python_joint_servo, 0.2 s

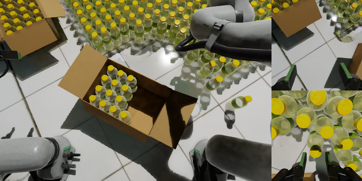R joints -20 -1 28 -131 0 131 36, 508 -319 196, 0 -1 -100, -44 -90 1, 45. L joints 6 -62 7 -161 1 125 10, 343 445 370, 44 -2 -90, 3 -100 4, 90. Camera 57 -47 925, 28 3 -96, 2 -100 -3
right.servo_j([-0.352, -0.013, 0.484, -2.286, -0.004, 2.279, 0.629])
right.gripper.move(0.045)
left.servo_j([0.100, -1.077, 0.126, -2.811, 0.012, 2.186, 0.173])
left.gripper.move(0.090)

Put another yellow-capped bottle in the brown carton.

right.servo_j([-0.347, -0.012, 0.481, -2.284, 0.005, 2.269, 0.627])
